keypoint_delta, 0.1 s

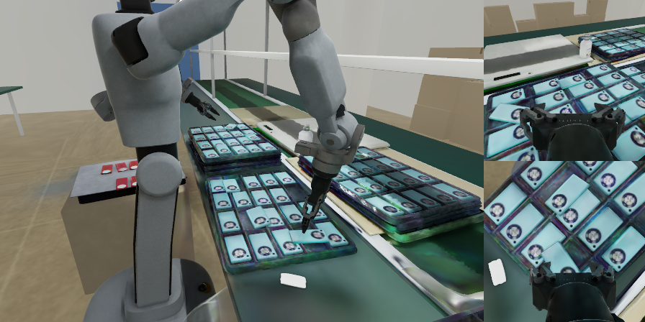R 192 478 677, -14 99 7, 52 2 86, 80. L -128 343 1444, 82 57 -7, -10 2 -99, 102. Camera 523, 0 38 93, 100 0 0

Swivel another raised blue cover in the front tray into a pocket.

R500502494505501503493499499
